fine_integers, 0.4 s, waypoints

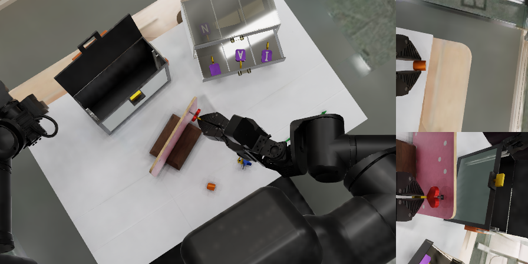R 324 -113 110, 68 34 -65, 45 -89 0, 4. L 580 232 58, 26 4 -97, 16 -99 0, 16. Camera 145 22 1338, 14 -9 -99, -54 -84 0
32429,-11274,11021,-26141,-6273,-12120,354,57986,23171,5777,-30834,-2455,-4073,1639

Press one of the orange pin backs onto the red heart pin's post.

33140,-10975,11043,-26134,-6264,-12111,0,57986,23172,5777,-30849,-2453,-4082,0
